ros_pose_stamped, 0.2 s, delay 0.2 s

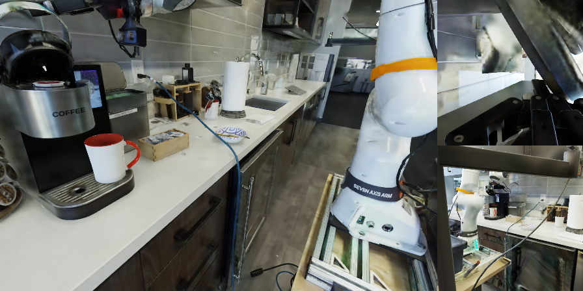R 638 440 428, 30 92 -27, -95 31 0, 0. Camera 88 642 376, 48 -78 -41, -83 -55 6
pose: {position: {x: 0.6380, y: 0.4402, z: 0.4285}, orientation: {x: -0.468, y: 0.646, z: 0.356, w: 0.487}}
gripper: {position: 0.0001}

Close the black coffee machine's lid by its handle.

pose: {position: {x: 0.5786, y: 0.4362, z: 0.3644}, orientation: {x: -0.468, y: 0.660, z: 0.339, w: 0.481}}
gripper: {position: 0.0000}
